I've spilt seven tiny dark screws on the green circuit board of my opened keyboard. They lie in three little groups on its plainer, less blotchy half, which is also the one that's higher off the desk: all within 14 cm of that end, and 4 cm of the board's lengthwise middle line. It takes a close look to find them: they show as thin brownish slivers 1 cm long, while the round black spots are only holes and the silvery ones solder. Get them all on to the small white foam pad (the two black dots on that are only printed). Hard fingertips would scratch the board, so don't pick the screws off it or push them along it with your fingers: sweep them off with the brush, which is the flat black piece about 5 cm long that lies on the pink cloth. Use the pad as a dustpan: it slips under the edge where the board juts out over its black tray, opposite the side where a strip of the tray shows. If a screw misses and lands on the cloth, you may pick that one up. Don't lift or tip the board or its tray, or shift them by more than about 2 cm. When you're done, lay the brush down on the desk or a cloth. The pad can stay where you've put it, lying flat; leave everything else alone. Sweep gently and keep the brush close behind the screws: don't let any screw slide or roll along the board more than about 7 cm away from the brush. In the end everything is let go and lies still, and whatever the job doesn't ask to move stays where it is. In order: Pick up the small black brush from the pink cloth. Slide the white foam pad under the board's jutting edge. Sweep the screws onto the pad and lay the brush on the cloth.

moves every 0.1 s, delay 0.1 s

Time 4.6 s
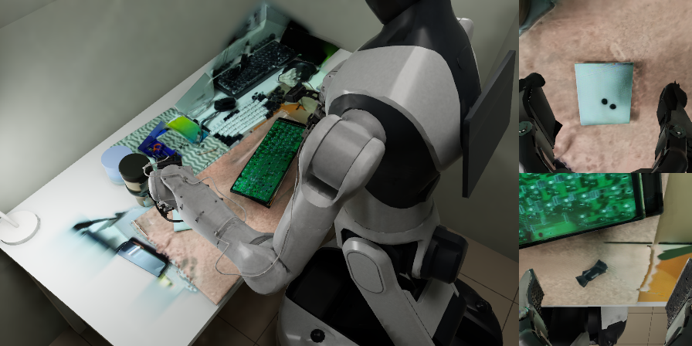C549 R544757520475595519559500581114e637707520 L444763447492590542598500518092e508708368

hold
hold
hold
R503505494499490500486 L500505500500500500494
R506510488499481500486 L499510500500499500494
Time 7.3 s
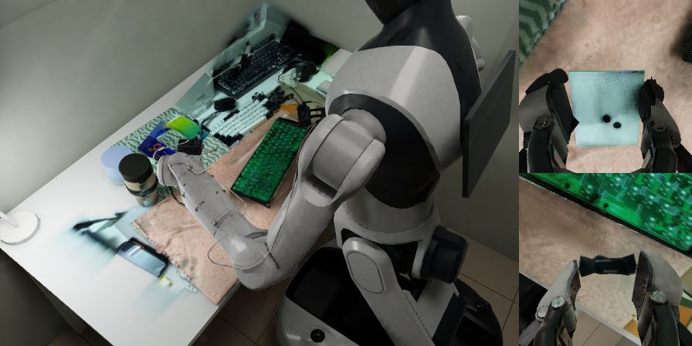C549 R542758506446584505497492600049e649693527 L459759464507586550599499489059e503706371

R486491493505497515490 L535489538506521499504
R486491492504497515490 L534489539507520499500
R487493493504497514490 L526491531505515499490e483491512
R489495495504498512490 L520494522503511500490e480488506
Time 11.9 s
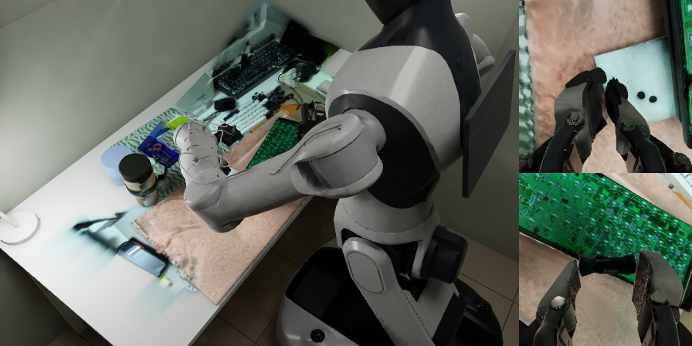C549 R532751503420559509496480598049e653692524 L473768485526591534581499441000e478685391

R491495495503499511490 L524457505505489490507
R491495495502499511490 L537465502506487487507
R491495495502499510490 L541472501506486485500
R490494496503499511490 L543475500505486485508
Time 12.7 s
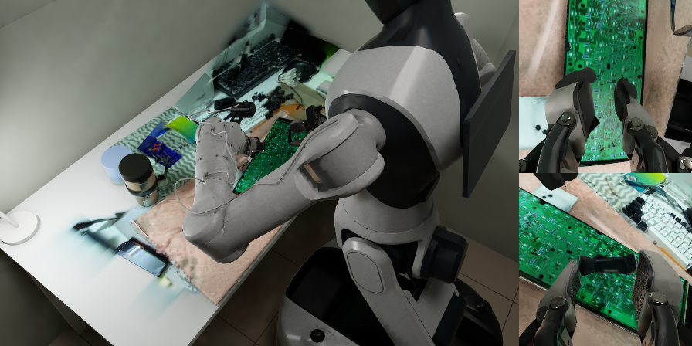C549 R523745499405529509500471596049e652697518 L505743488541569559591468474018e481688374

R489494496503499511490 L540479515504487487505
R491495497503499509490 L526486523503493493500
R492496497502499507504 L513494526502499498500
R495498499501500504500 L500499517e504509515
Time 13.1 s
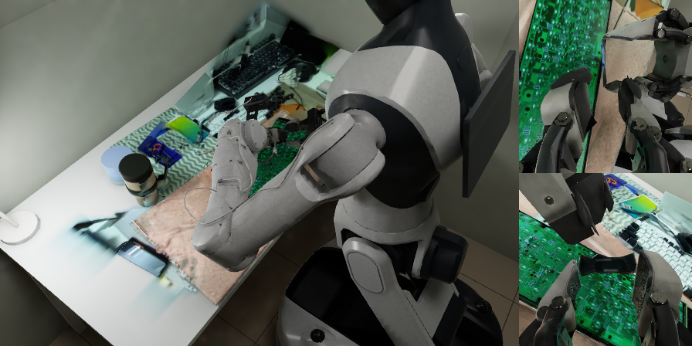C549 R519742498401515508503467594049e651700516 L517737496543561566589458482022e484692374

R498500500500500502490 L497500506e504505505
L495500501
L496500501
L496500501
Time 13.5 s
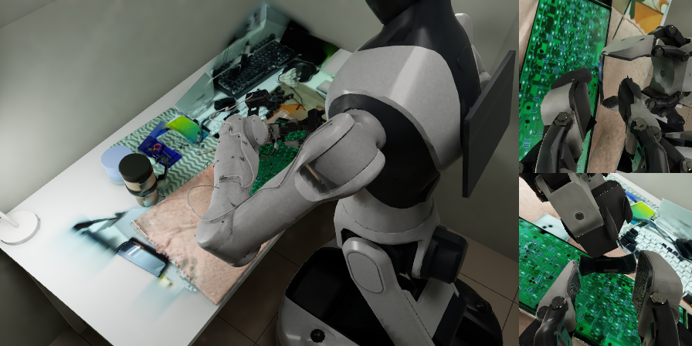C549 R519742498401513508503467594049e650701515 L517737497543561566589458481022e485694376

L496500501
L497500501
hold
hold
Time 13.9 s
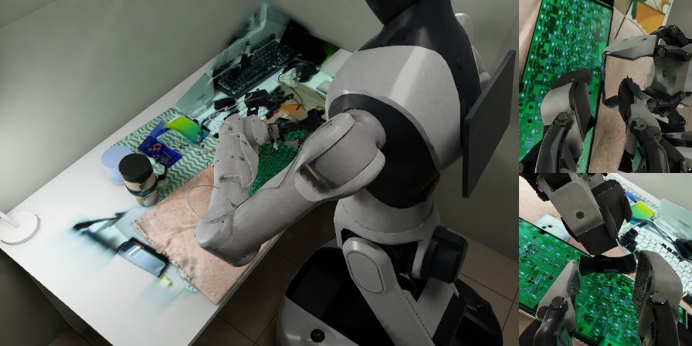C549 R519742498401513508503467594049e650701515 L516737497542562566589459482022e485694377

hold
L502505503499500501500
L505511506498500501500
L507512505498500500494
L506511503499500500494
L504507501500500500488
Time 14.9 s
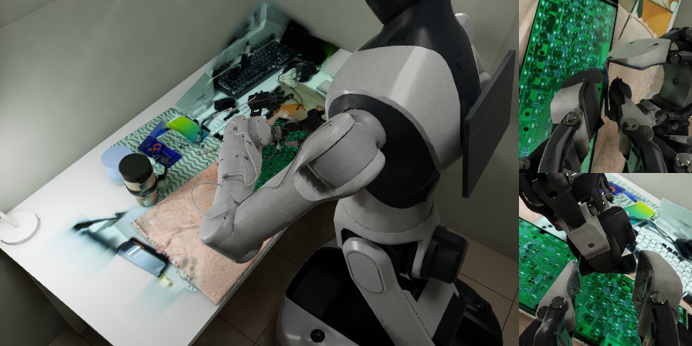C549 R519742498401514508503467594049e650701515 L518742500541563565590460483004e486696380

hold
R500500500500500500504
R500500500500500500490
R500500500500500500526 L501500500500500500504
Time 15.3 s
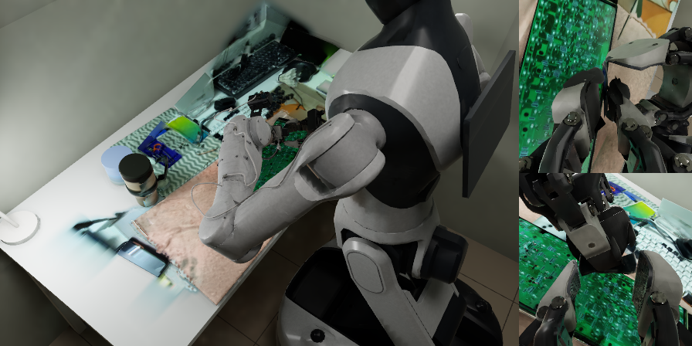C549 R519742498401514508503467594049e650701515 L518742500541563565590459483004e486696380

R500499499500500500527
R501499499500500500520
hold
R518496499
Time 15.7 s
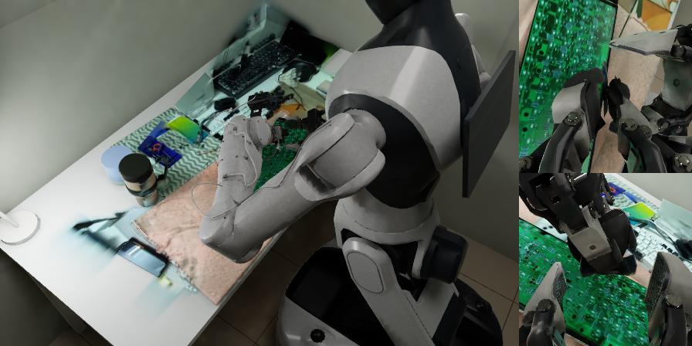C549 R519742498401513508503467595074e652699516 L518742500541563566590459483003e486695380

R534492498
R541497509493493499517 L487503495499503502500
R539501521486486498517 L475507491499504504500
R533504533486484499528 L472513477497508510500
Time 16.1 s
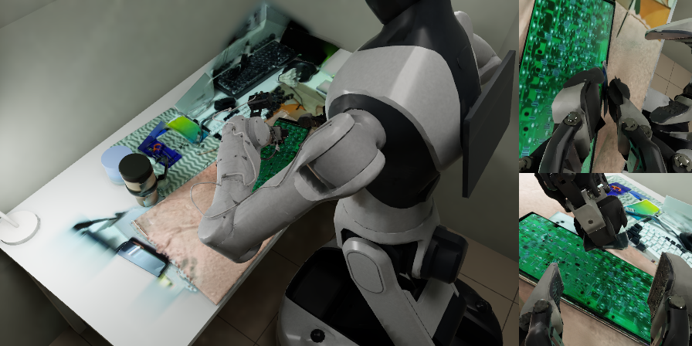C549 R533740500401513497494479598089e656688524 L515743498543564564590461480003e485694378

R528506534486484499519 L480515466495513514500
R523507532488487498523 L486515460494515515500
R519506529491489499514 L488514461495516515500
R510503517496494500508 L488515460494516515500e497491484
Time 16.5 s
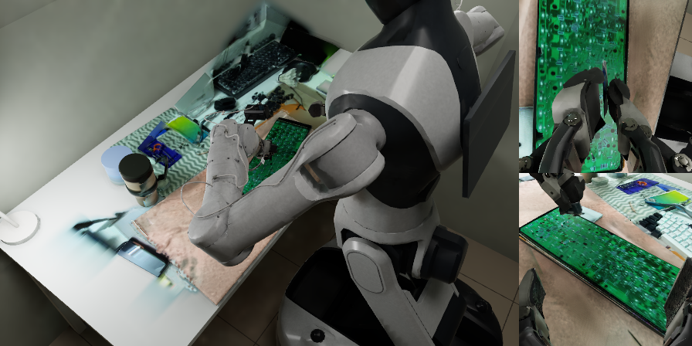C549 R543741510404510473473499596118e655675534 L509749483540577550590477463003e482689373

R502503510 L488515460494515515500e499493484
R499500502 L489515460495515514500
L489515459495516514500
L491513465495513513500
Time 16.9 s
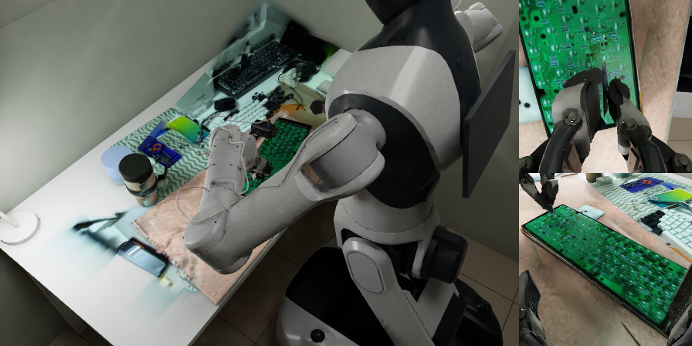C549 R543742513404511473472499596119e655674535 L504756467532588536583492444003e481685368

L492510472496510511500
L496505485498506505500
L498501494
hold
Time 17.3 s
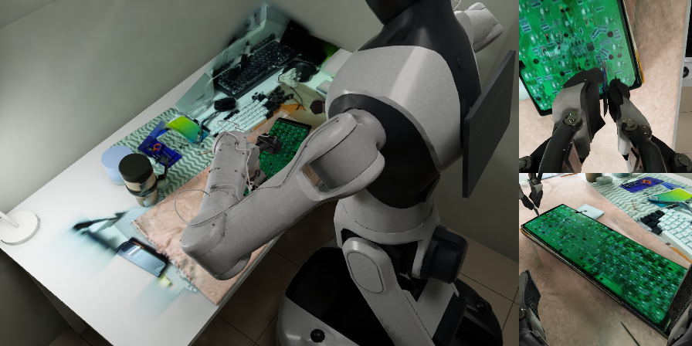C549 R543742513404511473472499596119e655674535 L503758460527591530578498437003e480683364

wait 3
L499507500
L500514500
L501516498
L502513498
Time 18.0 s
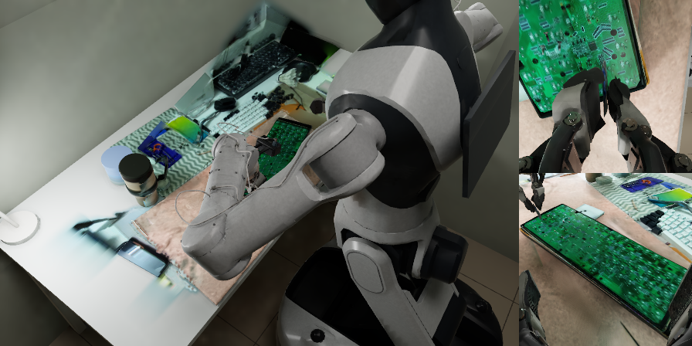C549 R543742513404511473472499596119e655674535 L502762460527591530578498437003e481684365

L501508499
L501504500
L493502506
L485502512
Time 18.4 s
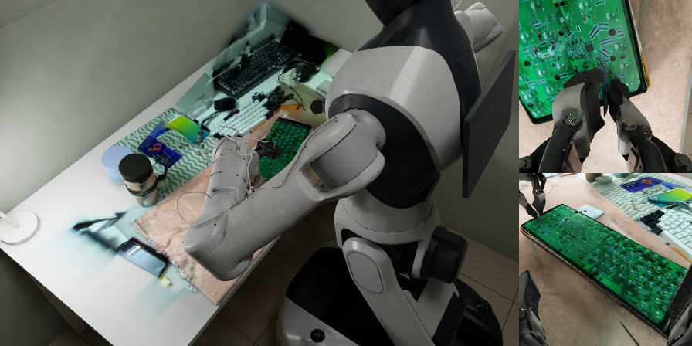C549 R543742513404511473472499596119e655674535 L502763461528591530577497437003e481685366

L478502516
L477502516
L477502515
L478502515
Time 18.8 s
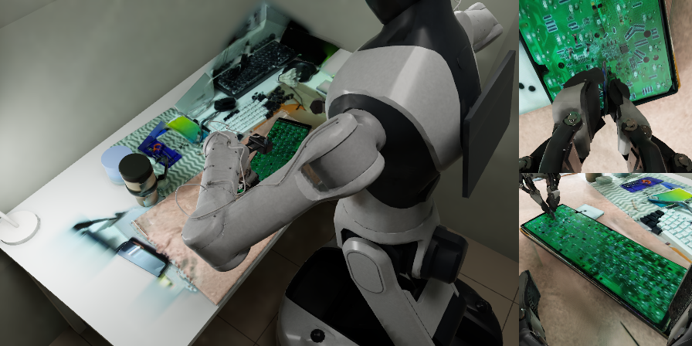C549 R543742513404511473472499596119e655674535 L495764467528591530577497437003e480685372

L478502515
L478502516
L477502515
L477502515
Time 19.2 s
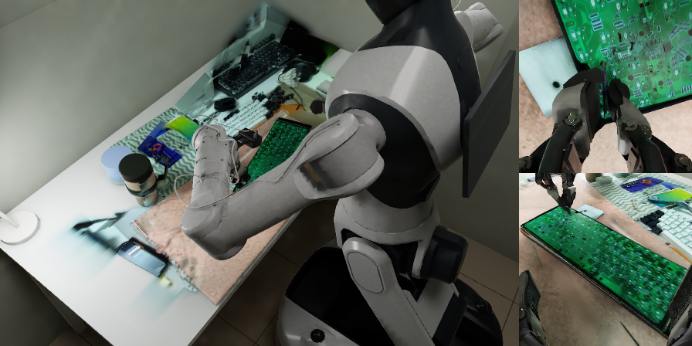C549 R543742513404511473472499596119e655674535 L487764473528591530577497437003e479686377

L489491511499495501500
L500479508500491501500
L523483505501481501500
L538494501500472502500
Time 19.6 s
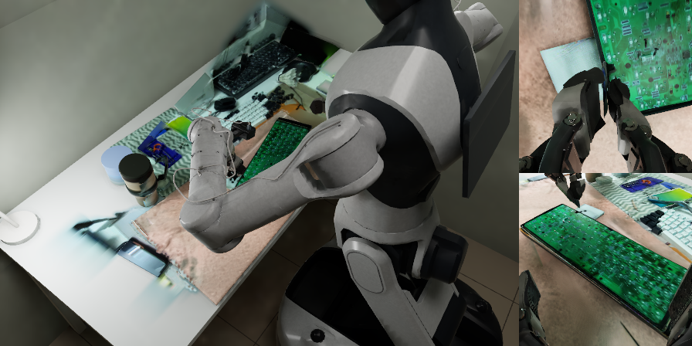C549 R543742513404511473472499596119e655674535 L485759477520592534587500451003e479687379

L551503497499471499500
L549505498500473499500
L531512498500485500500
L517519498500497499500
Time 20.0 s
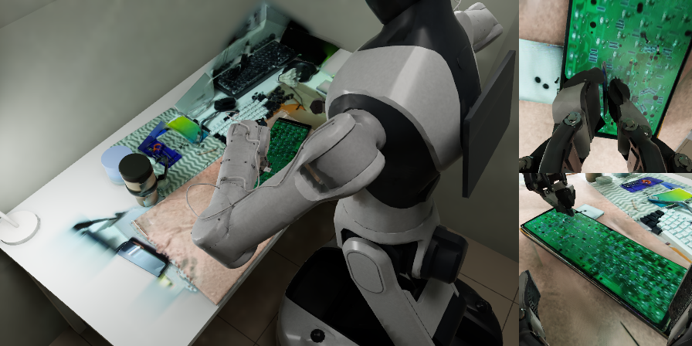C549 R543742513404511473472499596119e655674535 L502761476507592539599500484003e484692375

L501513499
L500506499
L492502501
L483502502
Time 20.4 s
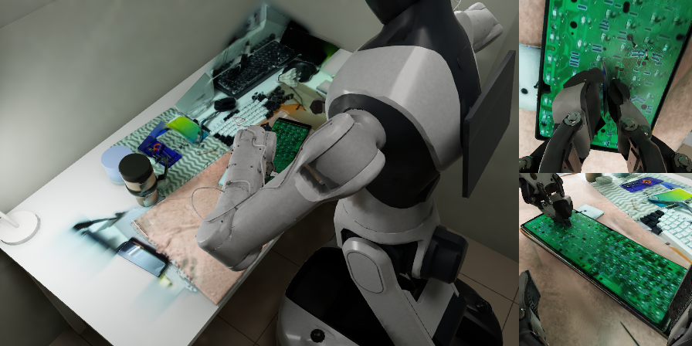C549 R543742513404511473472499596119e655674535 L502764476507592539599499484003e485693375

L475502503
L473502502
L473502502
L473502502
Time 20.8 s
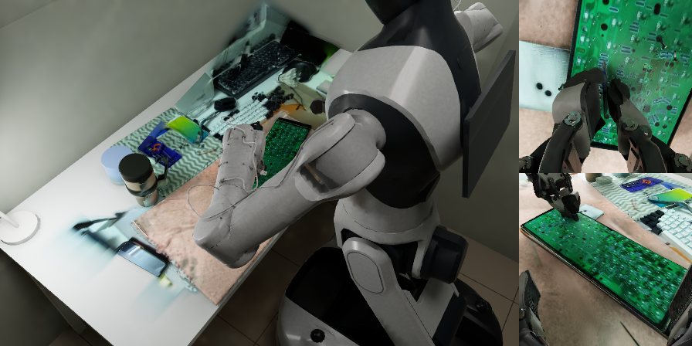C549 R543742513404511473472499596119e655674535 L493764478508592539599499484003e484692376

L473502502
L474501502e500500503
L484491502500498500500e501501501
L495480503500497500500
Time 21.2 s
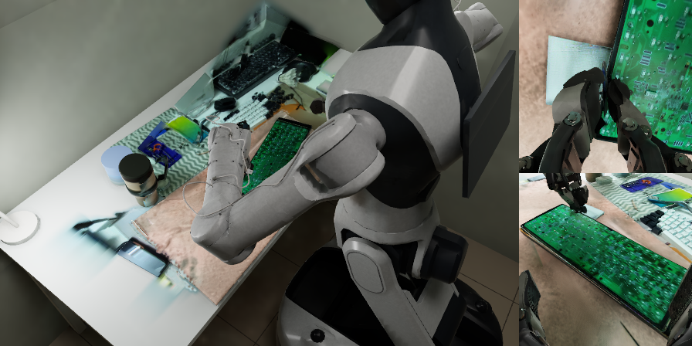C549 R543742513404511473472499596119e655674535 L484763479507592539599499485003e483692377

L523484507500491500500
L543493509500485501500
L563500510500485499500
L564501509500484499500
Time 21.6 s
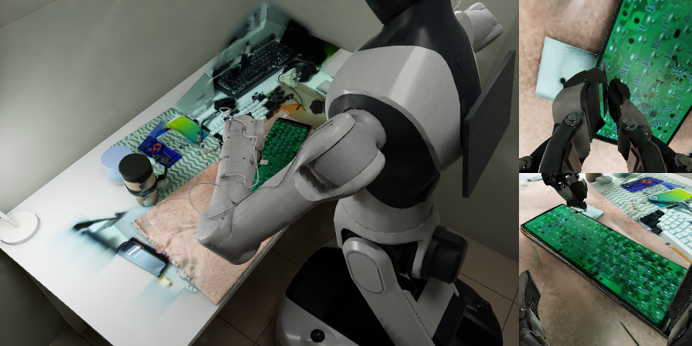C549 R543742513404511473472499596119e655674535 L496759482497592539600501504003e487696380

L557504509500486499500
L550508507500489499500
L528514503500494500500
L513517500
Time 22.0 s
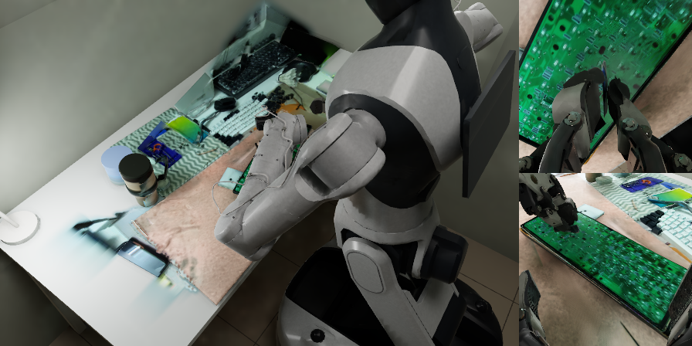C549 R543742513404511473472499596119e655674535 L515761485491592539598501521003e494703385

L500513498
L501505499
L492501498
L482501495
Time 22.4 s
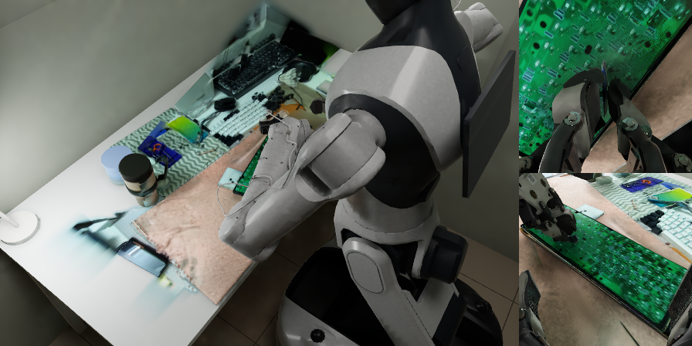C549 R543742513404511473472499596119e655674535 L514764484492592539598500520003e495703385

L474501494
L473501494
L473502494
L473501493
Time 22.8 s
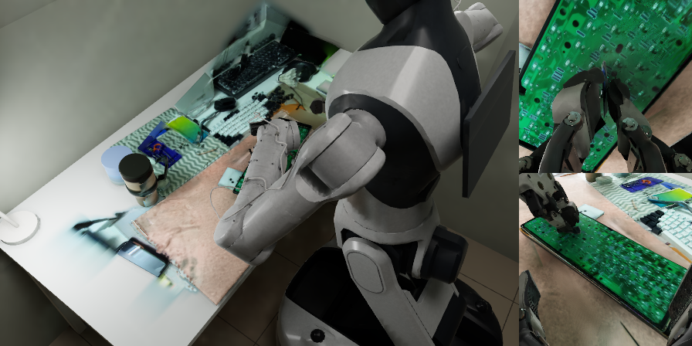C549 R543742513404511473472499596119e655674535 L505764482492592539598500520003e493702381

L473501493
L473501493
L473502494
L473501494
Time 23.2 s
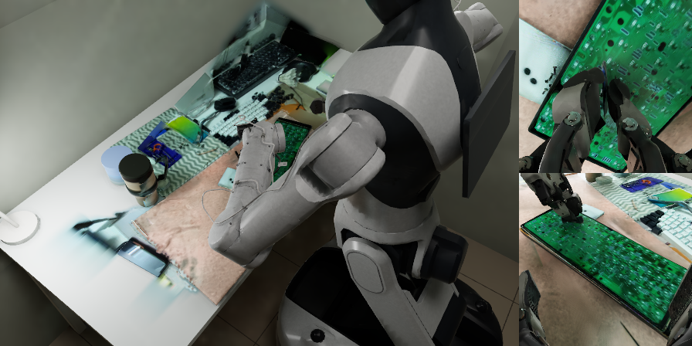C549 R543742513404511473472499596119e655674535 L496764480492592539598500520003e490699378

L473501493
L472501493
L473501493
L473501493
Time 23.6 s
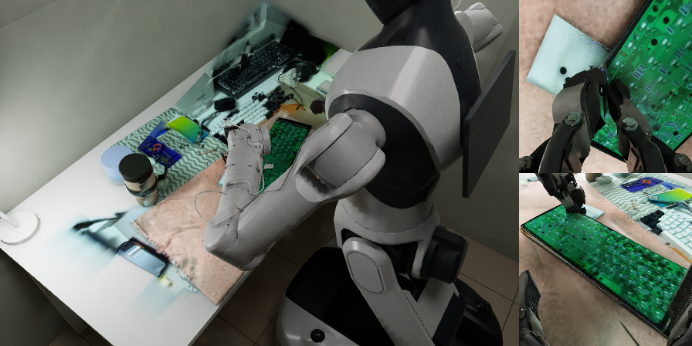C549 R543742513404511473472499596119e655674535 L486764478492592539598500520003e488696375

L478490494501501500500
L482479495502503500500
L484480492509512500500
L484488487516519500500
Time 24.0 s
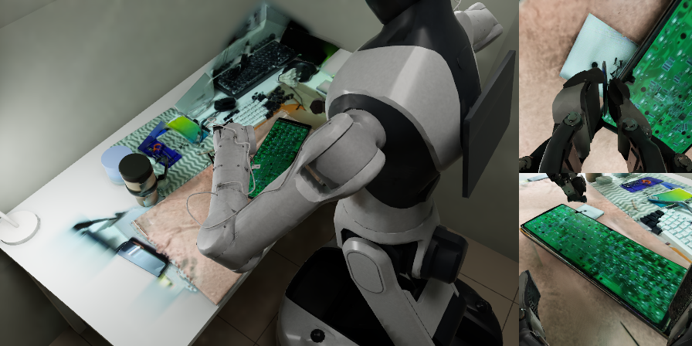C549 R543742513404511473472499596119e655674535 L480758477496589546599499511003e486692369

L482497478516521500500
L483498478516521500500
L483499481514518500500
L484500482511515500500
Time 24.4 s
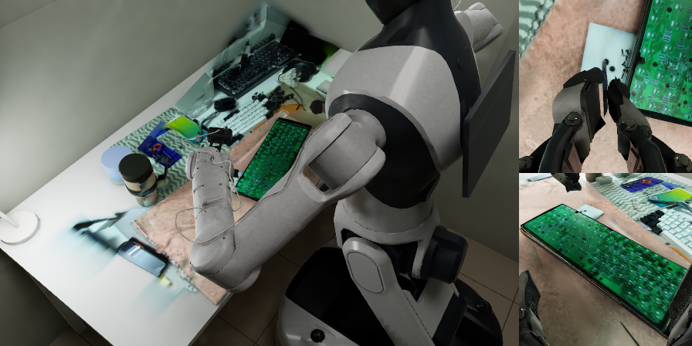C549 R543742513404511473472499596119e655674535 L474756470514575565598500479003e485685358

L490501490506508500500
L493502495
hold
hold
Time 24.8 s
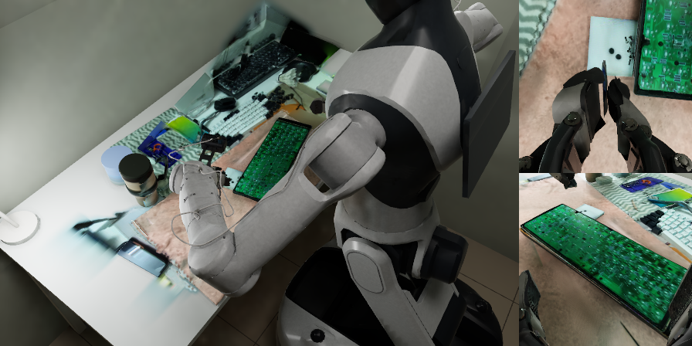C549 R543742513404511473472499596119e655674535 L472756468519572567596501472003e485683355

hold
L497504493497499509490
L496506487495499518497
L500507483495499521497
L502507483495499521497
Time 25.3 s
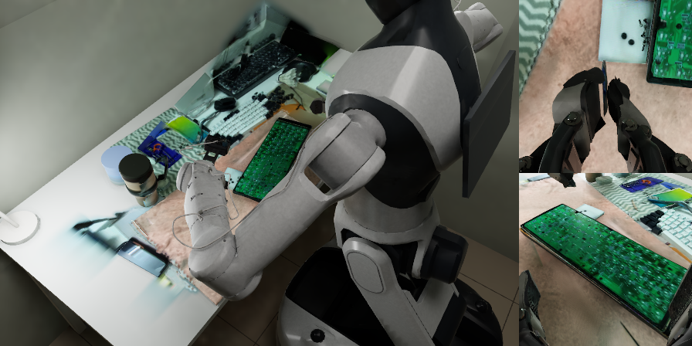C549 R543742513404511473472499596119e655674535 L469757464501577564594521474003e486681352

L502508482494499522497
L502507483494499522497
L503514485495499519497
L503521486495500517497
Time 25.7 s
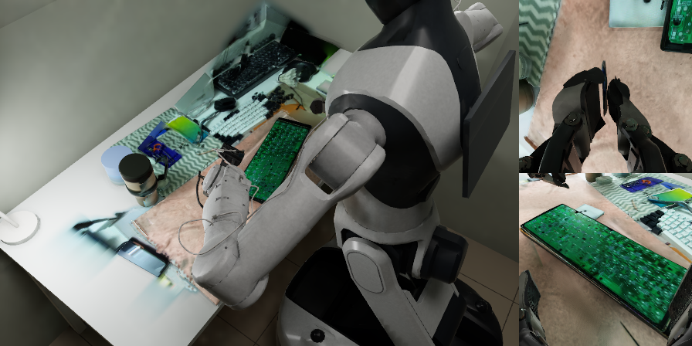C549 R543742513404511473472499596119e655674535 L467760457473577558584548474003e488681349

L505527491497500508497
L506530497
L502519499499500500519e507512503
L502508499499500500519e506507500
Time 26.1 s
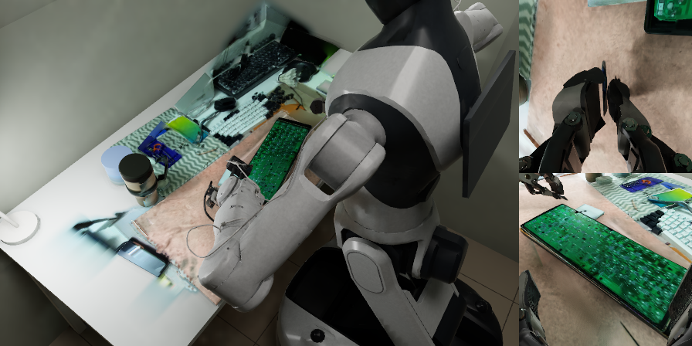C549 R543742513404511473472499596119e655674535 L468770455468577555580554472006e490685349

L500501500500499500515
hold
hold
hold
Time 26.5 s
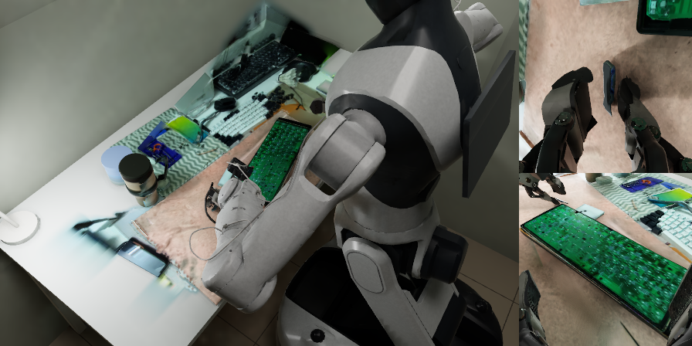C549 R543742513404511473472499596119e655674535 L468770455468577555580554472021e491686349

L506490498500500500510
L511481496500500500510
L518471495501500500519
L521467494501500500515
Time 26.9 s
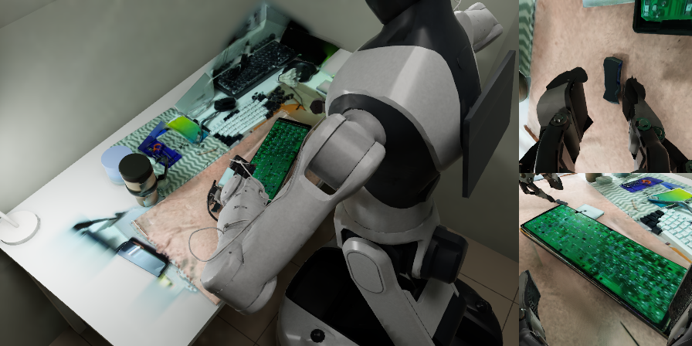C549 R543742513404511473472499596119e655674535 L471764454467577555580554473034e491683347

L518472496500501499515
L513479497500501499508
L506489498
L503496500
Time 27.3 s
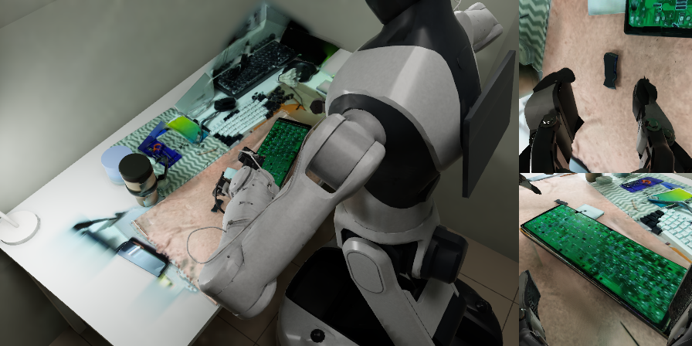C549 R543742513404511473472499596119e655674535 L477755452468577555580554472049e491679344

hold
hold
hold
hold
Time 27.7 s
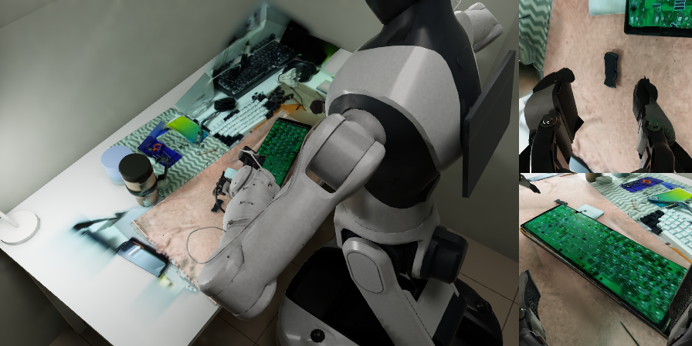C549 R543742513404511473472499596119e655674535 L477755452468577555580554472049e491679343

hold
hold
hold
hold
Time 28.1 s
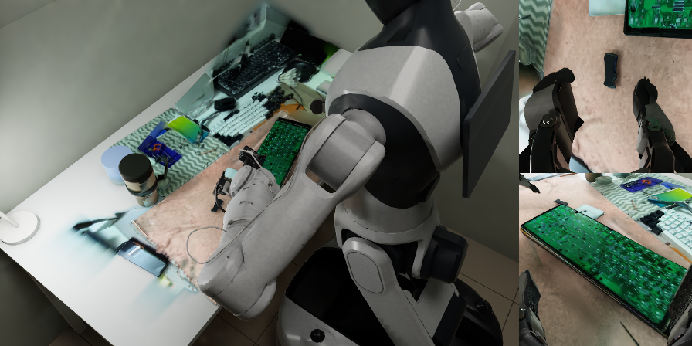C549 R543742513404511473472499596119e655674535 L477755452468577555580553472049e491679343

hold
hold
hold
hold
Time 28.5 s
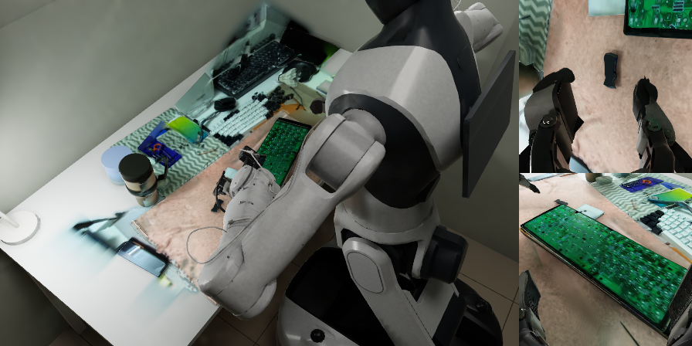C549 R543742513404511473472499596119e655674535 L477755452468577555580553472049e491679343

done
